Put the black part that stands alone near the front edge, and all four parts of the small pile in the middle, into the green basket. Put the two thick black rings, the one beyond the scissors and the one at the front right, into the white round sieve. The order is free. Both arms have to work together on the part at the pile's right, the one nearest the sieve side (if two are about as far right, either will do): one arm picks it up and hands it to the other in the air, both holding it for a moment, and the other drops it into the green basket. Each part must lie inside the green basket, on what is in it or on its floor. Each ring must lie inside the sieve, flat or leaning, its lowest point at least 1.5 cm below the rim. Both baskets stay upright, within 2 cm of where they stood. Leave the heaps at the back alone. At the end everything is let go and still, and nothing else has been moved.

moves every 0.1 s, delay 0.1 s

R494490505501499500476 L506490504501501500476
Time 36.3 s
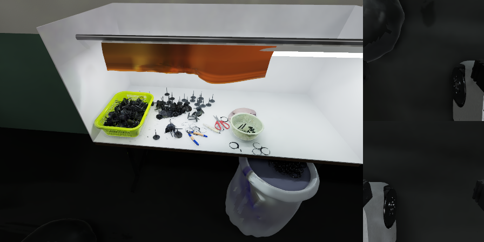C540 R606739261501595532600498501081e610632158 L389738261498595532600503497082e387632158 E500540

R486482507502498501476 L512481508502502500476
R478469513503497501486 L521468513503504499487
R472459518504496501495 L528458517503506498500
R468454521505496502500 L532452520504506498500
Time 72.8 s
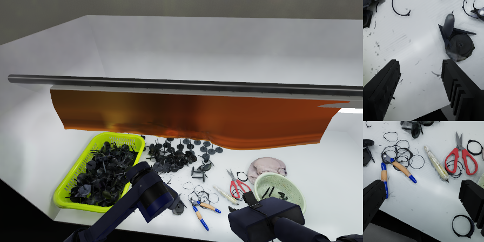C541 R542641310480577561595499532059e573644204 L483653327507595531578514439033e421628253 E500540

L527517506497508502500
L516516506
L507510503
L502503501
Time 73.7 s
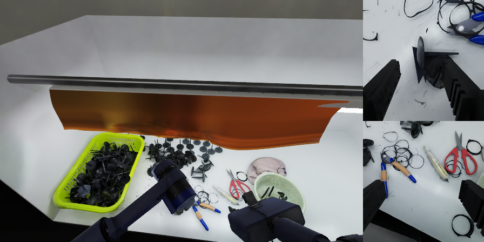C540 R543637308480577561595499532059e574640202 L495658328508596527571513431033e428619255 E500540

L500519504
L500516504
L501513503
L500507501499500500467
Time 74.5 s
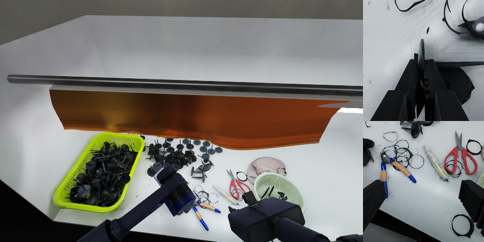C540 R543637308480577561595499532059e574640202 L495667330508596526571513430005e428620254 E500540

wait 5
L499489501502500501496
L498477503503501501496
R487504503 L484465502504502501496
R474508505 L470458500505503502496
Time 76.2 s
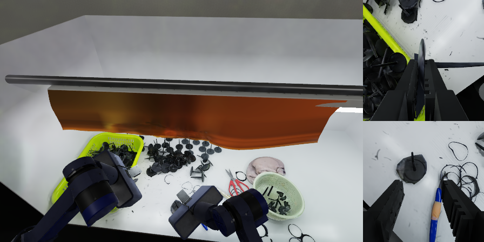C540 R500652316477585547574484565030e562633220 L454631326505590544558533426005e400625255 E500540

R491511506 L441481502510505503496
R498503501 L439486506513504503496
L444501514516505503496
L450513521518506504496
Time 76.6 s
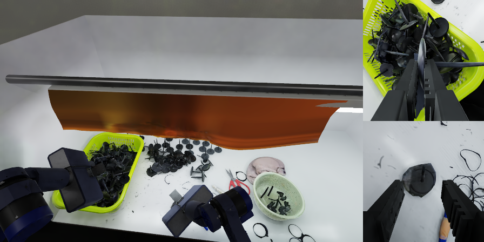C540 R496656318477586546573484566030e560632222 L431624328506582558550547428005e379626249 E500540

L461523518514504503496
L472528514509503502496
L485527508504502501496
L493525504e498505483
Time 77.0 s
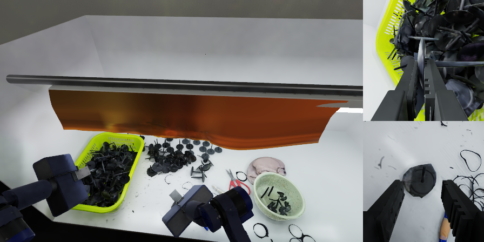C540 R496656318477586546573484566030e560632222 L417632335507570571544562435005e361629231 E500540

L499513503e503504493
L500504500
hold
hold
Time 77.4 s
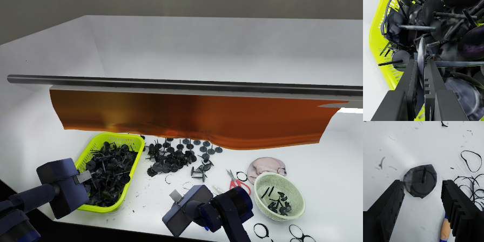C541 R495660320477586546573484567030e559636223 L414641337507570571544562435005e359634229 E500540

hold
R498507504 L500500500500499500524
R496515509 L500499500500499500524
R496517510500501500500 L502488494500500500515
R496516510 L503478487
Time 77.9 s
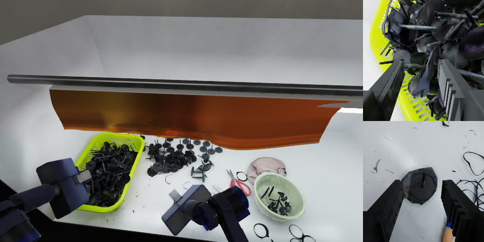C541 R494664322477585547573484566030e559636224 L414640337506570571545562435027e360634228 E500540

R496514508 L519482476499502490540
R497512507 L534490467498504481540
R498506504500500500470 L546503463498505477534
R499502501499500500470 L553512463498506475517
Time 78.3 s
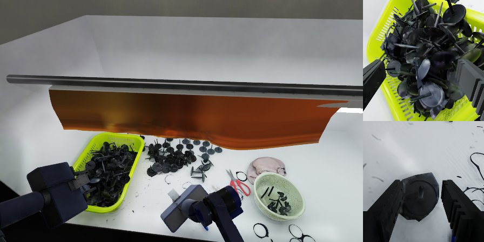C540 R494665324477585547574484566023e560632223 L426630325522568570552553433064e363632222 E500540

R500500500500500501482 L557516464497506475500
L558516466497506475500
L557516471498506474500
L554515475498506473500
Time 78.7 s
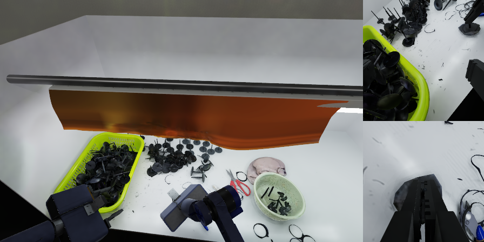C540 R493665324476585547574484565002e560631224 L450635311552555565561530426073e369637202 E500540

L539514487498503484500
L526513498498500496500
L514506501
L505501500
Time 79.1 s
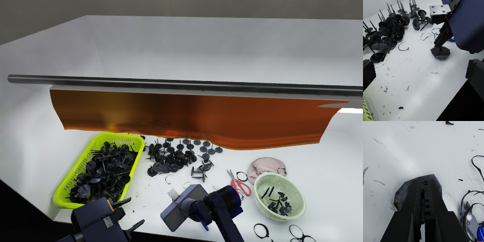C541 R492669326476585547574484566002e559636225 L463644308564546562563516424073e374643194 E500540

hold
hold
R499488500498498503498
R498476500497497506498
R490470500495494515498
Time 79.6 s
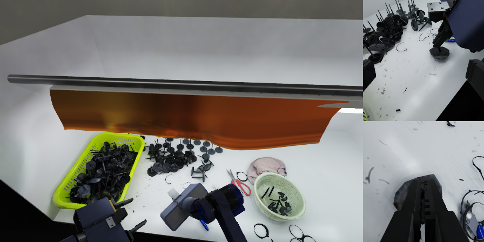C541 R492666325473585545573488567002e559636226 L464644308564546562563516424073e375643194 E500540

R481468499493491522498
R474470498491489527498
R470474496490488529498
R469471490490489527498
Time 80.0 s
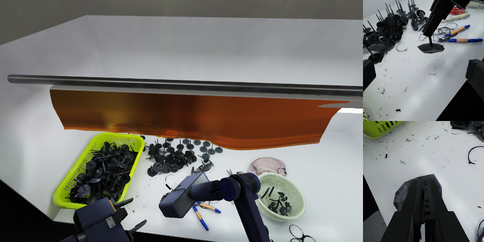C541 R483654324440575529561519577002e558634229 L464644308564546562563516424073e375643194 E500540

R468466484491490525498
R475473484496494514498
R483483486499499504498
R491492492
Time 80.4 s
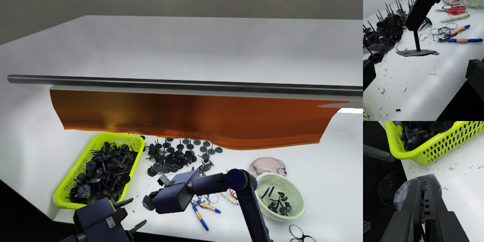C541 R472643319420558515544540580002e555633230 L464644308564546562563516424073e375643194 E500540

R497498498
hold
hold
L504504506
L508509512
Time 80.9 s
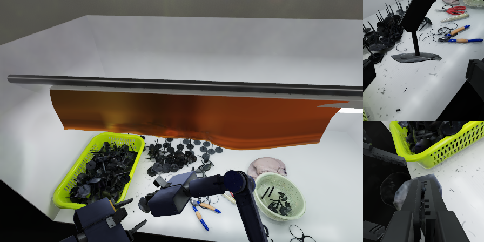C541 R470641317420557515544540580002e554632229 L464645309564546562563516424073e375643194 E500540

L510509514
L510509514501501500500
L509507512
L508506510
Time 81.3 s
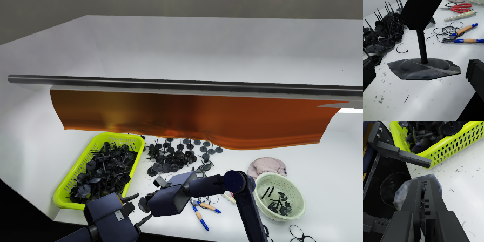C541 R470641317420557515544540580002e553632229 L468649314564546562563516424073e378644199 E500540

L505503505500500500460
L502501501500500500460
L500500500500500500461
L500500500500500500478
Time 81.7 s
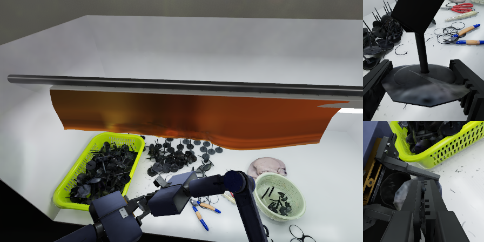C541 R470641317420557515544540580002e553632229 L470650316564546562562516423041e379645200 E500540

L500500500500500500484
L500500500500500500485
L500500500500500500485
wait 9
R501499500500500500514
R502499500500500500514
R511495500500500501509 L491491497499498501490
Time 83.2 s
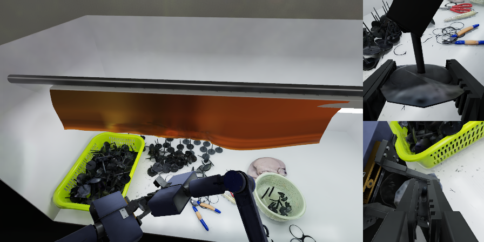C541 R470641317420558515544540580010e554633229 L470650316564546562562516423038e379645200 E500540

R521491501501500503500 L482481495497496501490
R537496510501500504500 L467477508491487502490
R550503518501500504500 L454477522485480503490
R555510524502499502540e534510517 L449477533484478504490
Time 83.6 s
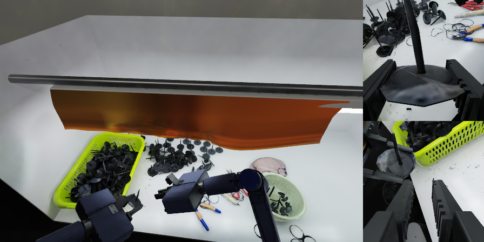C541 R481639319417553515541542581014e559635230 L459644317554554564572510431038e382645204 E500540

R555513527503498501540e537507522 L448480538484477504490
R556516529503498500540 L449481542486481504490
R555516529502498500538 L450483543488485504490
R553516529502498500522 L458494539490487503490
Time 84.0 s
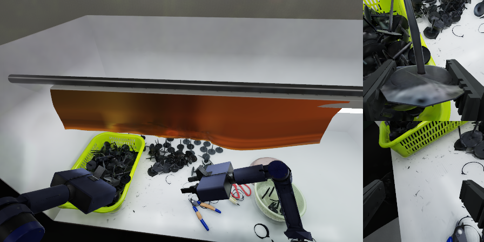C541 R504645330416552514538539584067e573637239 L437637333531572563589502454038e390643226 E500540

R553517530502498500507 L466504534492489503490
R553517530502498500500 L481516520495495502490
R553517530502498500500 L494521510
R553517530503497498500 L499515503
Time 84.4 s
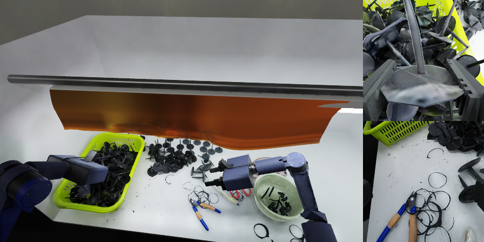C541 R526652342415551512535537586080e586635249 L426640344521578558594501465038e389639239 E500540

R554517530504496495500 L499504500
R552518529506493484500
R550517528509489476500
R541513523510487473500
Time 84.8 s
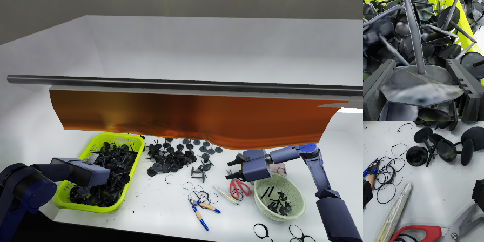C540 R549656353423563510531525592080e600624259 L427639343521579558594500465038e389635236 E500540

R533511519510488471500
R524509514508490475500
R520508512506492480500
R514509508503495486500
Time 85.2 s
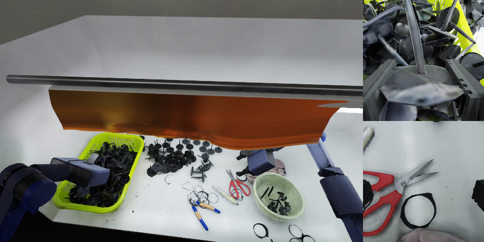C540 R561661360450586508521503598080e607614269 L427639343521579558594500465038e389635236 E500540

R510510505500499491500
R506508503499500496500
R502506502
R500503501
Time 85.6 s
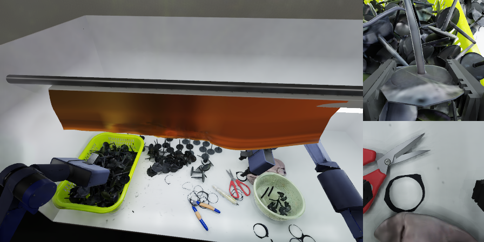C540 R566665362460591507519500598080e607611271 L427639343521579558594500465038e389635236 E500540

hold
hold
hold
R501505508 L500500500500500500523
R502511516 L500499500500500500523
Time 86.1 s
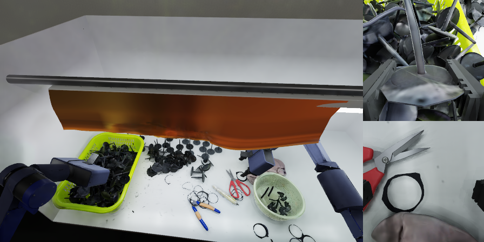C540 R566666363460591507518500598080e607611272 L427639343521579558594500465042e389635236 E500540

R501512519 L500498500500500500514
R501512519
R501509513
R500505506
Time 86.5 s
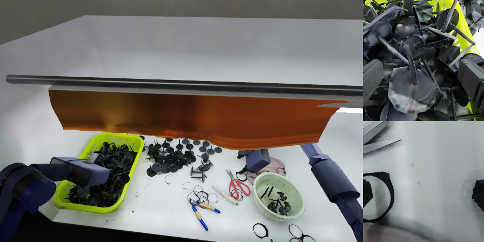C540 R567671369460592507518500598080e605605277 L427638343521579558594500465060e389635237 E500540

R500504502
R500504501
hold
R500499500
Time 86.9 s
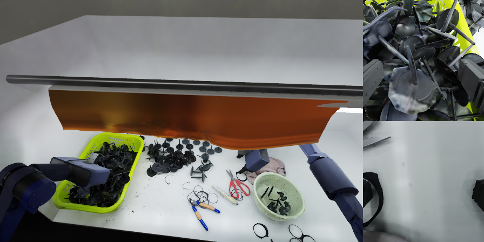C540 R567673371460591507518500598080e604603278 L427638343521579558594500465060e389635237 E500540

R500498500500500500460
R500499500500500500460
R500500501500500500460
R500500500500500500462
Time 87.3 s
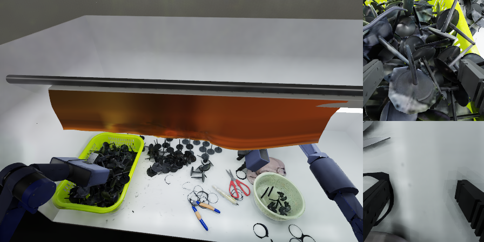C540 R567672371460591507518500598046e604603278 L427638343521579558594500465060e389635237 E500540

R500500500500500500474
R500500500500500500488
R499500500500500500495
hold
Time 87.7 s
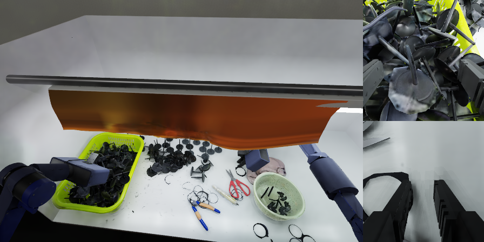C540 R567672371460591508518500598017e604603278 L427638343521579558594500465060e389635237 E500540

hold
hold
hold
R500496499500500500514
R500491497500500500514
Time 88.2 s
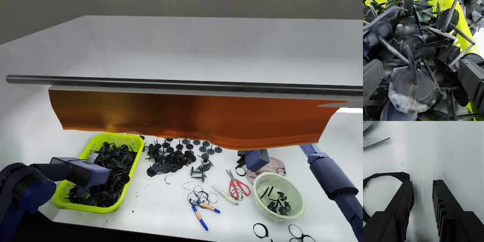C540 R567672371460591508518500598018e604604278 L427638343521579558594500465060e389635237 E500540

R500492496501506502536
R500494496502512503529
R500496493503520506517
R500495491504526508500
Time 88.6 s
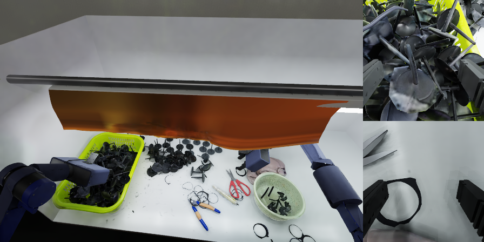C540 R566668369458590515531498595055e605611272 L427638343521579558594500465060e389635237 E500540

R500499489505527508500
R500502490505526508500
R500504492503519506500
R500504494502513504500
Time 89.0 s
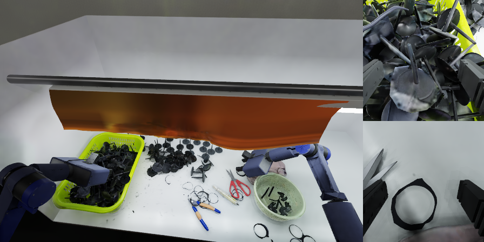C540 R566668366458583537565499576056e605626255 L427638343521579558594500465060e389635237 E500540

R500502497501507502500
hold
hold
hold
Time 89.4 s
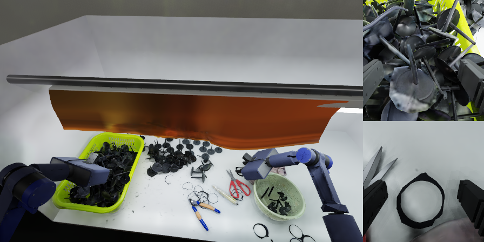C540 R566669364460582541571500570056e603630249 L427638343521579558594500465060e389635237 E500540

hold
R499503499
R499507498
R500507499
R500506499
R500502500
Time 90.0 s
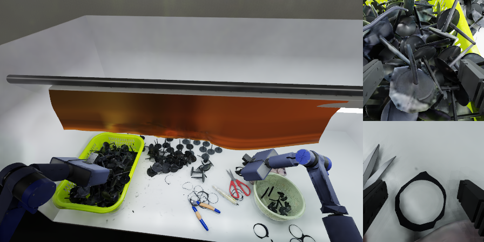C540 R566670364460581542572499570056e603631249 L427638343521579558594500465060e389635237 E500540

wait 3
R500502500
R500504500
R500504500
R500504500
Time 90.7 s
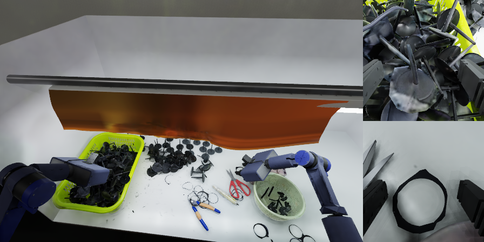C540 R566672364460581542572499570056e603631249 L427638343521579558594500465060e389635237 E500540

R500501500
R500499499
R500499500500500500460
R500500500500500500460
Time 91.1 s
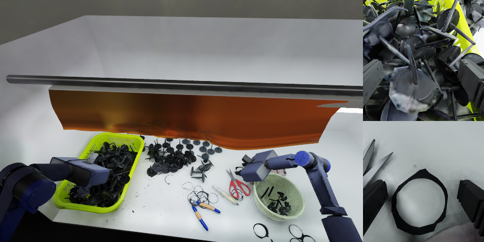C540 R566672364459581542572500570050e603631248 L427638343521579558594500465060e389635237 E500540

R499500500500500500472
R500500500500500500486
R500500500500500500486
R500499500500500500486
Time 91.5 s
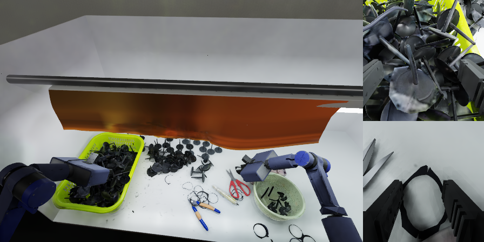C540 R566672364460581542572500570031e603631249 L427638343521579558594500465060e389635237 E500540

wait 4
R500488500500500500509 L499491497
R501477500 L498482494
R513465499 L495473486
R524456496 L492469478
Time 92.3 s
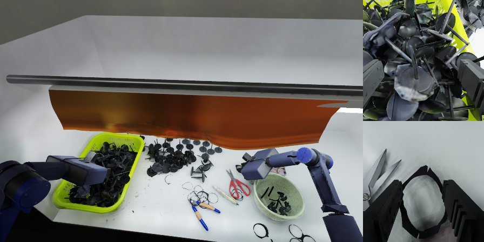C540 R567666364459581541571500570031e604630249 L426633341521579558594501465060e389635238 E500540

R541461494500503500500 L490475472
R551470492499506499500 L488483468
R550479483498507498500 L490491473
R544482476498506498500 L492496480
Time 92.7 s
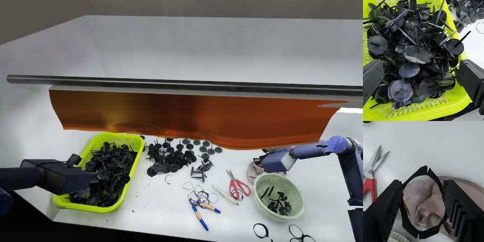C540 R583651360462582543575500566031e612629250 L422623329521578558594501465060e388635237 E500540

R522490463494508496500 L496499491
R502495454492510494500 L499501497
R488507452491510493500
R483518454491510493500
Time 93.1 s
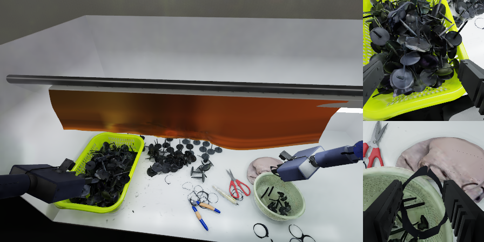C540 R591647344474588540584500555031e616632243 L420623326521579558594501465060e387636235 E500540

R485530468495505496500
R491538482
R497534492e502507478
R499526497e504504487
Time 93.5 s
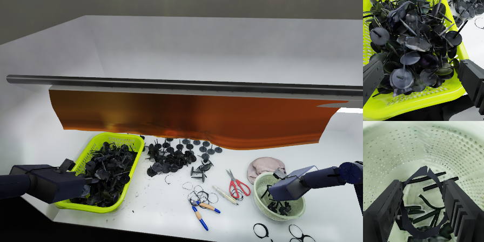C540 R586660333480591536587499549031e612637233 L420623326521579558594501465060e387636235 E500540

R500513500
R500504500
hold
hold
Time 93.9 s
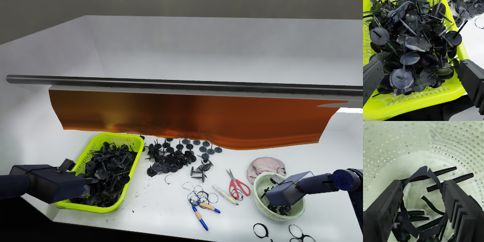C540 R586665332480591536587500549031e613638230 L420623326521579558594501465060e387636235 E500540

hold
R500499500500500500525
R500498500500500500525
R500499500500500500515
R500499500
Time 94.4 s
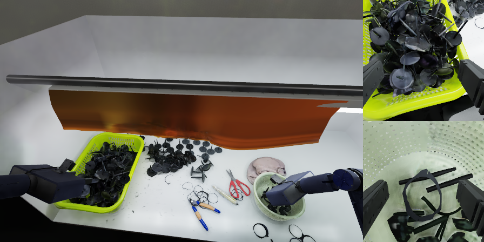C540 R586664333480591536587500549054e613638230 L420623326521579558594501465060e387636235 E500540

R500487499502503500500
R500476499504506501500
R496469486506512502500
R492465472507517502500
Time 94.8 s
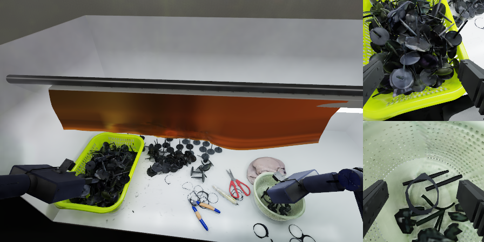C540 R586657332482589541590498543055e611639228 L420623326521579558594501465060e387636235 E500540

R487477455507520502500
R484488445506522501500
R481498444504523501500
R479501448504523501500
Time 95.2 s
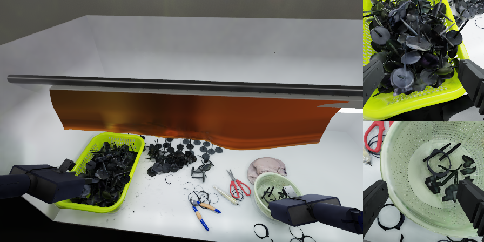C541 R579653315495585553599498512055e599647212 L419627327521579558594501465060e386640236 E500540

R477507467502518501500
R476510485499513501500
R480519500500509501500
R484527508502508501500e490497488
